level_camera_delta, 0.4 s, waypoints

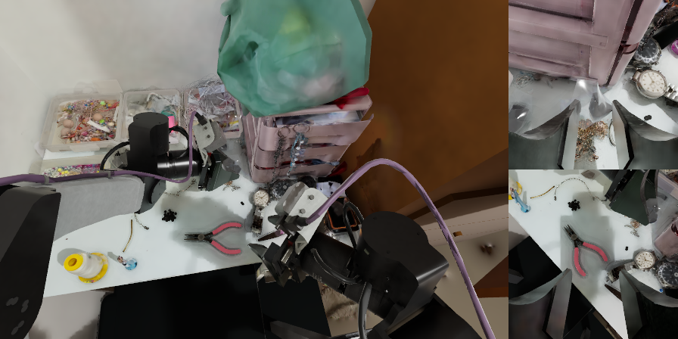R 49 412 105, -76 37 53, 57 0 82, 52. L -10 517 280, 91 27 30, 34 -8 -94, 34. Camera 564, 7 88 47, 100 -8 0

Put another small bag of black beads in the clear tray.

R500500500500500500501 L401455504504437507476
